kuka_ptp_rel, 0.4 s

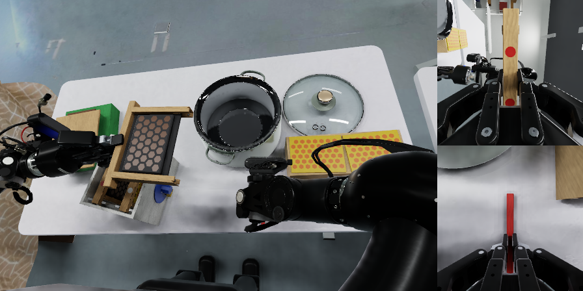R joints 81 -25 -32 100 -25 -3 -40, 300 -176 17, 16 1 -99, 1 -100 -1, 9. L joints -51 52 -9 -90 37 -38 -44, 338 89 318, 21 -97 8, 1 8 100, 21. Camera 166 -195 726, 38 20 -90, 10 -98 -18

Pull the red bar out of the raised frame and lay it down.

R: PTP_REL {A1 1.43, A2 1.03, A3 -1.80, A4 -0.23, A5 1.56, A6 -0.70, A7 1.19}
R: GRIP(26.0)
L: GRIP(0.0)
